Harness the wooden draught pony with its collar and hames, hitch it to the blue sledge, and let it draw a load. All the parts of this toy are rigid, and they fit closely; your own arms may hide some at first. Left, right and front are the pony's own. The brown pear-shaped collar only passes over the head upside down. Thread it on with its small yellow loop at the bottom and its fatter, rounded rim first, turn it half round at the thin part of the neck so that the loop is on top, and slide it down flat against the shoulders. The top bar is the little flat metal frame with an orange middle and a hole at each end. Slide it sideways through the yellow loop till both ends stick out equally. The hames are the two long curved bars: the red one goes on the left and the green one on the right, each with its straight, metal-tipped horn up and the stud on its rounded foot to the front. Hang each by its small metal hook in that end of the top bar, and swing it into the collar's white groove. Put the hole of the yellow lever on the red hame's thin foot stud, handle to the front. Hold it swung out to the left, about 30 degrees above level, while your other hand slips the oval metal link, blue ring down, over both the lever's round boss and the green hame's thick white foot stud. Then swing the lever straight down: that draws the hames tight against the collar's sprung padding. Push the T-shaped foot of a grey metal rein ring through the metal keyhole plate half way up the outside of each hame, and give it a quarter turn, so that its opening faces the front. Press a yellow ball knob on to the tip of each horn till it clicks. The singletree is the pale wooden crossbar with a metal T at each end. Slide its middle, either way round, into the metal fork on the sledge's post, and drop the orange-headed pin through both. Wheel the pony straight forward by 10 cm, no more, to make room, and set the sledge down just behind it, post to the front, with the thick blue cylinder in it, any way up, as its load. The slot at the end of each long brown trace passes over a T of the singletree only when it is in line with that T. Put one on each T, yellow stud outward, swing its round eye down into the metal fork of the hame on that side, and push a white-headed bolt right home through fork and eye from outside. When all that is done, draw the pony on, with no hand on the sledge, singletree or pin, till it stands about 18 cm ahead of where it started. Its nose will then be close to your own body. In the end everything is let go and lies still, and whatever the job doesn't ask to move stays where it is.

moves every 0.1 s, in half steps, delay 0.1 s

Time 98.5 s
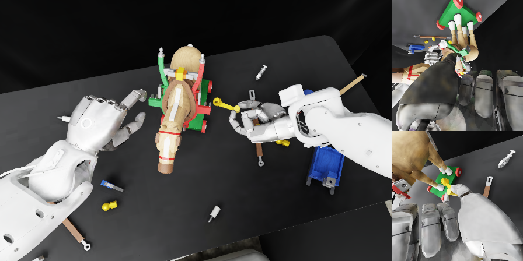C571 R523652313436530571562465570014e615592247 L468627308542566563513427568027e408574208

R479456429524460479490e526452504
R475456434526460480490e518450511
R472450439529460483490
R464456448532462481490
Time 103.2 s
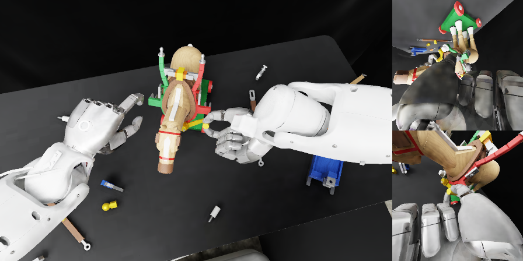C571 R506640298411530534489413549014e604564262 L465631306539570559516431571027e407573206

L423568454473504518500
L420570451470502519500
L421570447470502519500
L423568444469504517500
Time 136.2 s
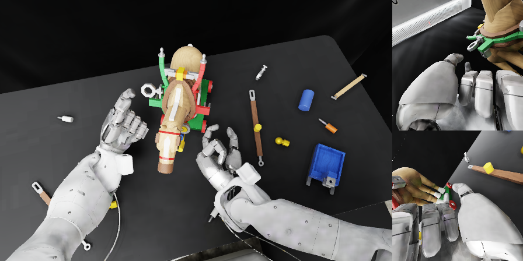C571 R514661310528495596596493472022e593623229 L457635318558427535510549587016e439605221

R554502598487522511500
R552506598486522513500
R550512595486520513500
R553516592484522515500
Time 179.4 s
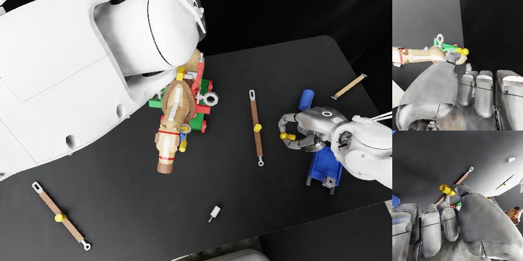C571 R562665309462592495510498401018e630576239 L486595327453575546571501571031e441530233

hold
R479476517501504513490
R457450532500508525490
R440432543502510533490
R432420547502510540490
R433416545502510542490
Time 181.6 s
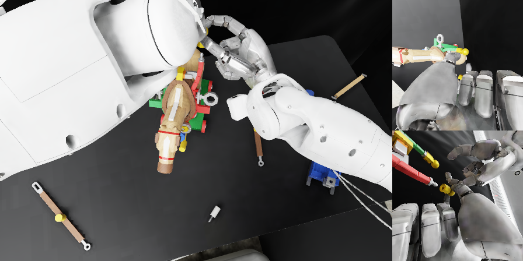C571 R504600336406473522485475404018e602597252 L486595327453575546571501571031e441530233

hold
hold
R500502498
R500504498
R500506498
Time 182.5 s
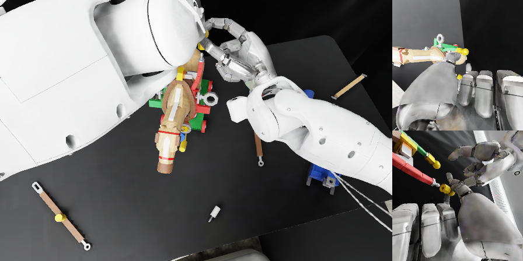C571 R504602336406472522485476404018e602598252 L486595327453575546571501571031e441530233

R499506496
R500504500
hold
hold
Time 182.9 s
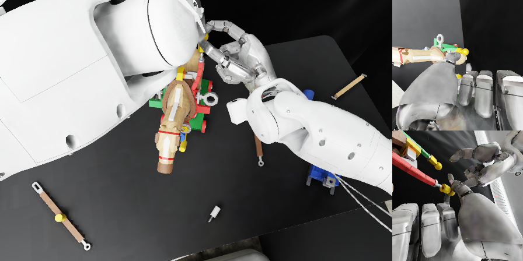C571 R504602335406473522484475404018e603598252 L486595327453575546571501571031e441530233

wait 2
R500504498
R499506496
R499506496
R501506496
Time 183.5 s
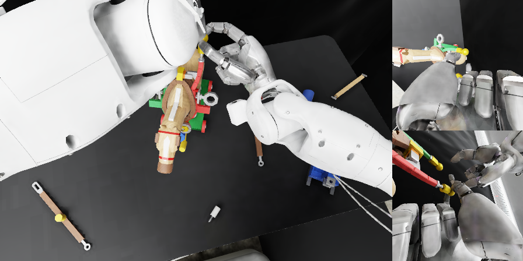C571 R504603335406474522484475404018e603598252 L486595327453575546571501571031e441530233

R501506496
R499506496
R500504498
R500504498
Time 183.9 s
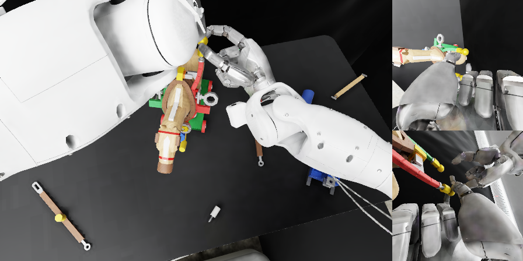C571 R504605334406473522484475404018e603599251 L486595327453575546571501571031e441530233

R499506498
R499508496
R500506498
R500506498
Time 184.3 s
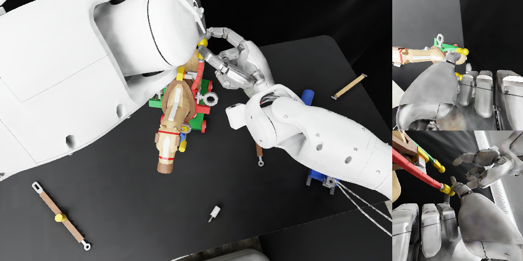C571 R504605334406473522484475404018e603599251 L486595327453575546571501571031e441530233

R499506496
R499506496
R500504498
hold
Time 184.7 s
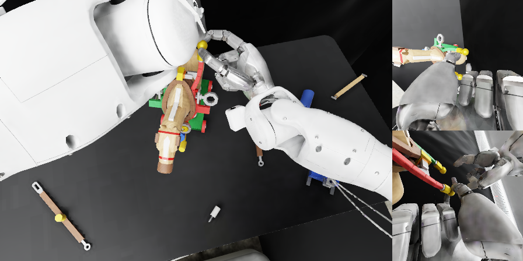C571 R504606333406473522484475404018e603600251 L486595327453575546571501571031e441530233

Re500510494
Re500510494
hold
hold
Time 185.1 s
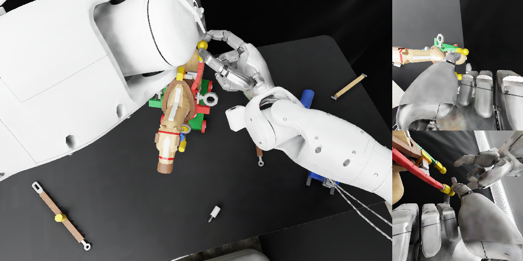C571 R504607333406473522484475404018e602600250 L486595327453575546571501571031e441530233

hold
hold
R502500499498500501490
R504500499
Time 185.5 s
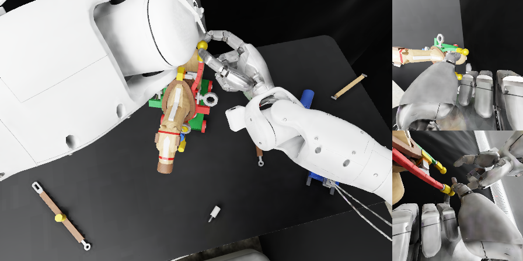C571 R504607333406473522484475404018e602601250 L486595327453575546571501571031e441530233

R506502500
R506502500
R504500499
hold
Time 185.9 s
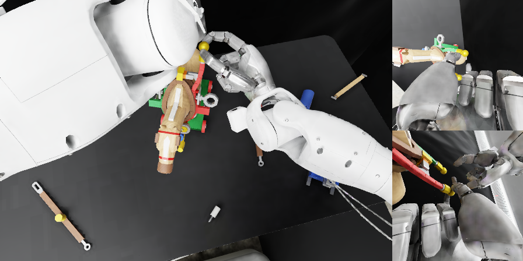C571 R504607333406473522485474405018e603601249 L486595327453575546571501571031e441530233

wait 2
R502498500500502502516
R502500500500500502516
R500500500500500500513
hold
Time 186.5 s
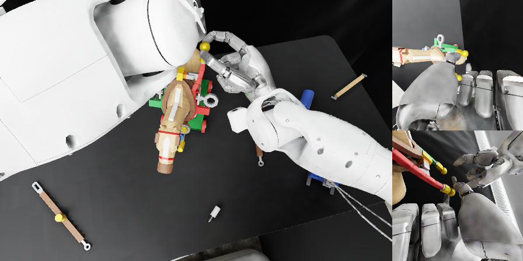C571 R505607332406473523485474405028e603601249 L486595327453575546571501571031e441530233

hold
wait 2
R514504501
R528508503
R545514503
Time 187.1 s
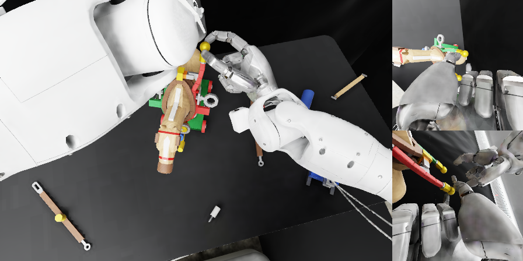C571 R507608333406473523484474405028e605601249 L486595327453575546571501571031e441530233

R553518503
R532512502
R508502500
hold
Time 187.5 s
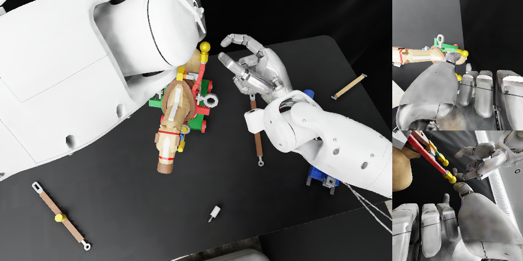C571 R514610333406473523484474405028e609600246 L486595327453575546571501571031e441530233

hold
hold
R529526509500500485540
R556552516500500469540
R580568520498502458522
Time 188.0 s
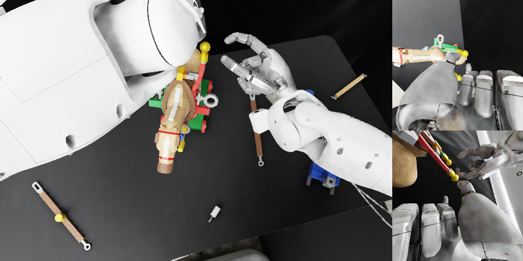C571 R518614334405480523482475405057e611598246 L486595327453575546571501571031e441530233

R590574521497502454505
R596574518496502451500
R597572516495502453500
R598572512493502453500
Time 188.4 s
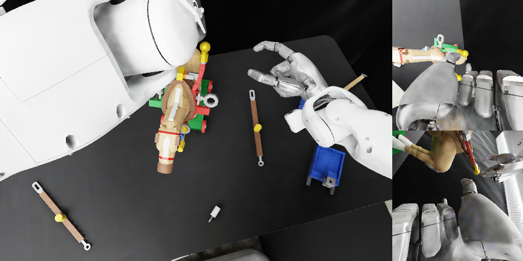C571 R538629338404515524474480406068e620590243 L486595327453575546571501571031e441530233

R598570510491502452500
R601568509493502453500
R600566505493502453500
R601566501490504450500
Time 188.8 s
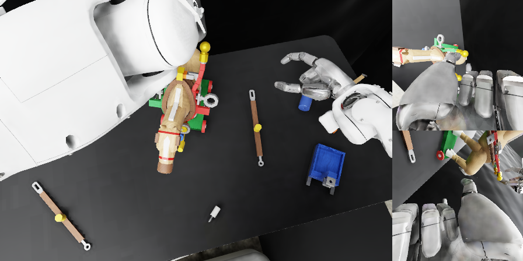C571 R560644339416549523466486407068e625584241 L486595327453575546571501571031e441530233

R599566500490504450500
R598568498490502448500
R594570495489502446500
R572562493491500452500
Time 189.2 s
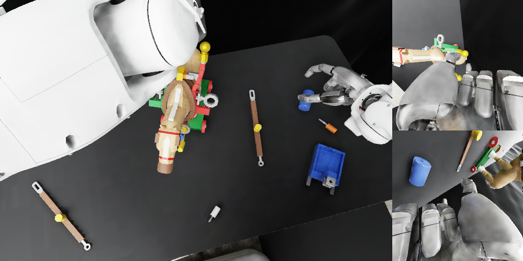C571 R582658339443580519460494408069e627581241 L486595327453575546571501571031e441530233

R551556492492498459500
R524530496495498478500
R504506501
hold
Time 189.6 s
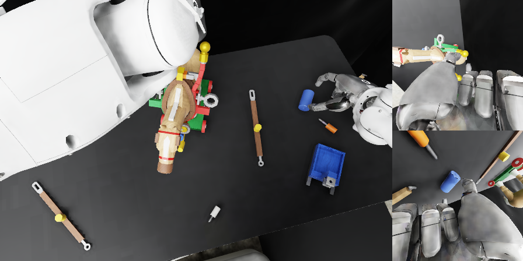C571 R591666338463592515460499408069e625581243 L486595327453575546571501571031e441530233

hold
hold
R496516501
R492534500
R490536499500498500495
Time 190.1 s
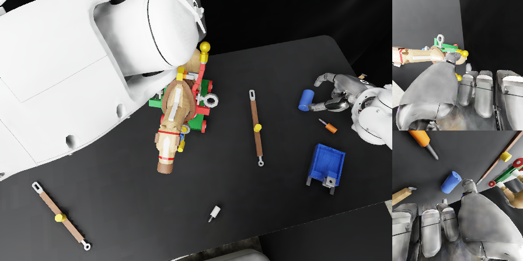C571 R591668338463592515460499408069e624582243 L486595327453575546571501571031e441530233

R492528500500500500495
R494522500
R496520501
R498510500500500500460
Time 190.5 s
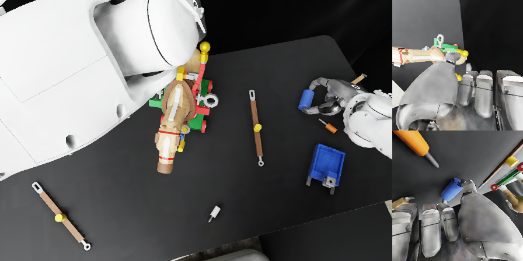C571 R590674338463592515460499408066e621585245 L486595327453575546571501571031e441530233

R498502500500498500460
R502500500500500500460
R500500500500500500460
R500500500500500500460
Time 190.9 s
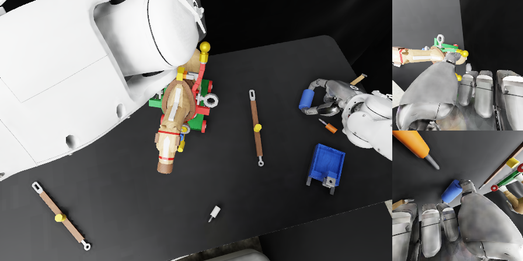C571 R589674338463592515461499408060e621586245 L486595327453575546571501571031e441530233

R500484500
R500468500
R504448501
R504436501
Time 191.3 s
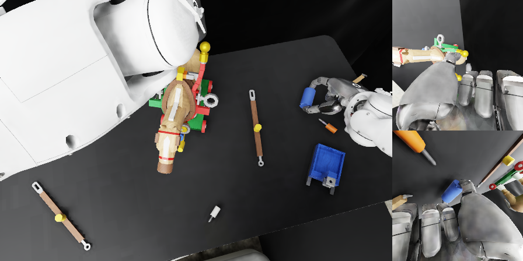C571 R589670338463592515461499408060e623584244 L486595327453575546571501571031e441530233

R505462503
R503490503
hold
hold
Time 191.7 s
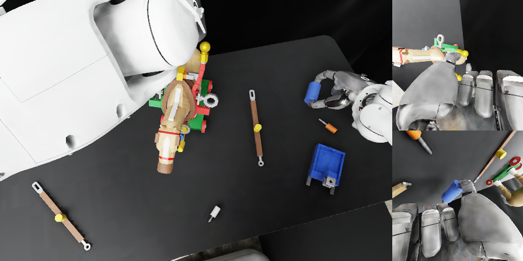C571 R589663338463592515461499408060e626580242 L486595327453575546571501571031e441530233

R503496478506478491490
R506492458511456482490
R510490451511450480490
R509488449511450480490
R511488447511450482490
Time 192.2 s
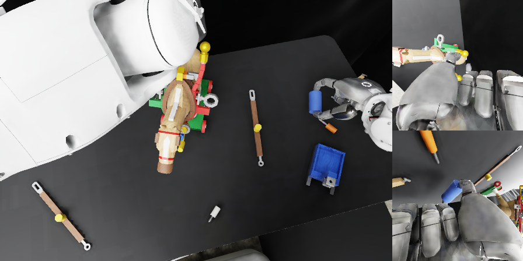C571 R589661330471595511492509401060e630576238 L486595327453575546571501571031e441530233

R512488445511448482490
R512488443509448482490
R510488443509450482490
R510490443509450482490
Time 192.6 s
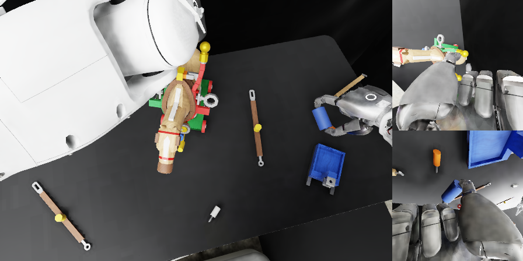C571 R589658318481598508534515407060e635572232 L486595327453575546571501571031e441530233

R512492443507448481490
R514496446507448479490
R514500446507450479490
R513510448505450479490
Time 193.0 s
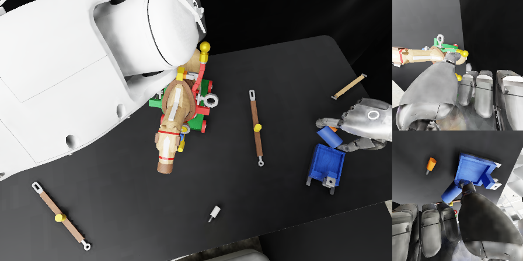C571 R589657306493599509569511429060e638568227 L486595327453575546571501571031e441530233

R514516452506450477490
R511518466505458479490
R508518475504466483490
R503510486502482492490
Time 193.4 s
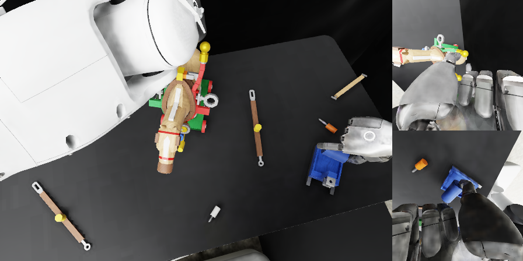C571 R591661296506599513590500457060e639567225 L486595327453575546571501571031e441530233

R501502496
hold
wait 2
R498504500
R498506500
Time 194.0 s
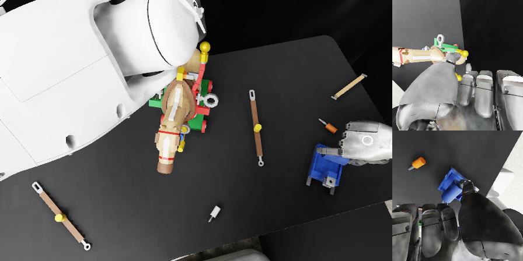C571 R590662295507599514592498461060e639568225 L486595327453575546571501571031e441530233

R498506500
R500508500
R500508500
R500506500498500500490
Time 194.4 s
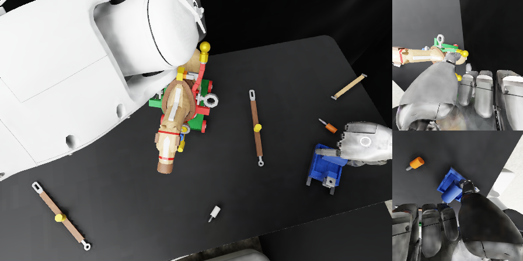C571 R590663294507599513592499461060e639568226 L486595327453575546571501571031e441530233

R500506500
R498508500
R498508500
R500506502
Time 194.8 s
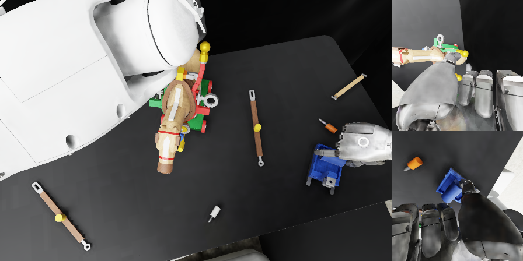C571 R590665294508599512592498461060e638569227 L486595327453575546571501571031e441530233

R500506502e495492513
R498506500e495490513
R498496510
hold
